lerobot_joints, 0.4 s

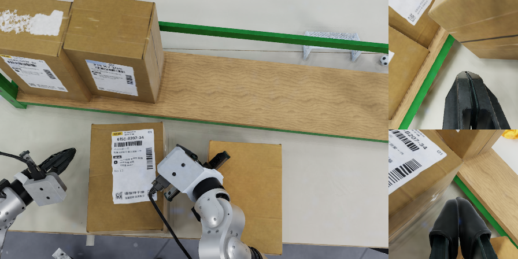R joints -41 -8 32 -37 -28 80 38, 312 17 101, 68 54 -49, 72 -60 34, 0. L joints 5 54 11 4 -3 -26 -32, 288 224 56, 80 -51 -31, -56 -47 -68, 0. Camera 136 -35 827, 29 4 -96, 14 -99 0
{"right_j1.pos": -40.7, "right_j2.pos": -8.0, "right_j3.pos": 31.7, "right_j4.pos": -36.6, "right_j5.pos": -27.8, "right_j6.pos": 79.6, "right_j7.pos": 38.0, "right_grip.pos": 0, "left_j1.pos": 5.1, "left_j2.pos": 54.3, "left_j3.pos": 10.6, "left_j4.pos": 3.7, "left_j5.pos": -2.7, "left_j6.pos": -25.6, "left_j7.pos": -31.7, "left_grip.pos": 0}

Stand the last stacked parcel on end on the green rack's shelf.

{"right_j1.pos": -40.6, "right_j2.pos": -8.0, "right_j3.pos": 33.3, "right_j4.pos": -35.8, "right_j5.pos": -28.3, "right_j6.pos": 80.7, "right_j7.pos": 37.3, "right_grip.pos": 0, "left_j1.pos": 4.5, "left_j2.pos": 54.0, "left_j3.pos": 10.0, "left_j4.pos": 4.6, "left_j5.pos": -2.3, "left_j6.pos": -26.5, "left_j7.pos": -31.8, "left_grip.pos": 0}
